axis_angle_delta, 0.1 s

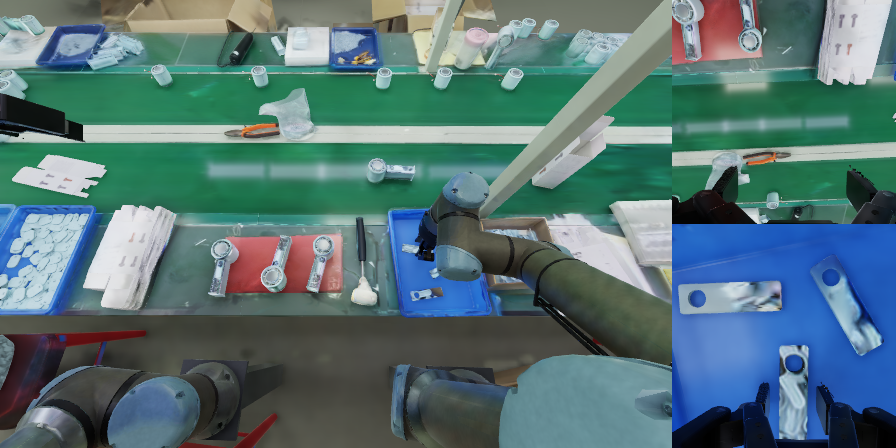R 388 -235 26, 0 0 -100, -99 14 0, 42. L 379 417 475, 49 -1 -87, 4 100 1, 88. Camera 108 4 760, 43 1 -90, 3 -100 0

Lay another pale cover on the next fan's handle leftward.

right position: 0.0 0.0 -0.3; rotation: 0.02 0.59 -0.81 0.2; gripper: 4.2
left position: 0.0 0.0 0.0
